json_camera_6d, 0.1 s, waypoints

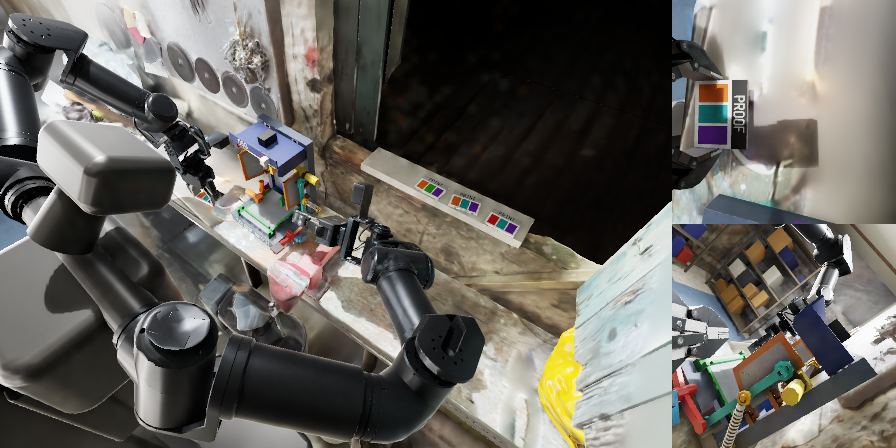R -90 -15 870, -85 -32 43, 48 -11 87, 0. L -391 -77 1089, -1 64 77, 86 40 -32, 69. Camera 824, 0 -64 -77
{"right": {"position": [-0.090, -0.015, 0.870], "rotation": [0.231, -0.940, -0.249, 0.480, -0.112, 0.870], "gripper": 0.000}, "left": {"position": [-0.391, -0.077, 1.089], "rotation": [0.513, -0.656, 0.553, 0.858, 0.398, -0.324], "gripper": 0.069}}

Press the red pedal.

{"right": {"position": [-0.090, -0.015, 0.870], "rotation": [0.226, -0.943, -0.245, 0.477, -0.112, 0.872], "gripper": 0.000}, "left": {"position": [-0.391, -0.081, 1.083], "rotation": [0.522, -0.655, 0.547, 0.853, 0.402, -0.333], "gripper": 0.054}}
